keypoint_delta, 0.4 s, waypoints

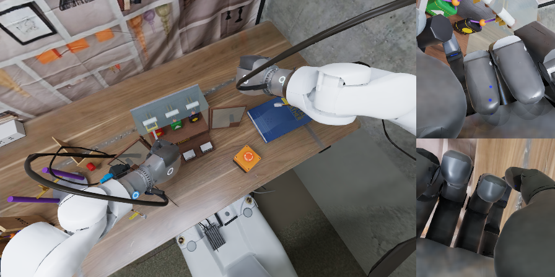R 140 471 350, 37 64 67, 87 0 -48, 0, tips -37 -156 230, -40 -162 231, -11 -127 172, 11 -127 167, 23 -134 139. L -147 559 163, -41 47 78, 90 9 42, 19, tips -69 150 218, -70 181 220, -32 148 128, -13 151 125, 2 166 111. Camera 776, 0 94 33, 100 0 0

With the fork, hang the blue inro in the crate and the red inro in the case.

R500500500500500500500500500i500501500 L499514503483499491518503508t500500500i500500500
